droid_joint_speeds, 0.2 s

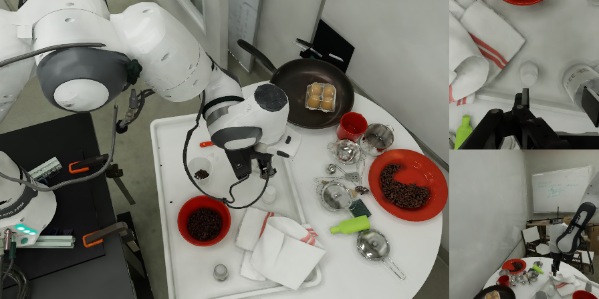R joints -6 42 0 -114 2 157 -7, 592 -59 234, 1 1 -100, -2 100 1, 60. Camera 338 -471 1252, 16 43 -89, 94 -34 0

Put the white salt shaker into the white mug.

[-0.05, 0.76, 0.01, 0.78, -0.01, -0.07, -0.04, 0.32]
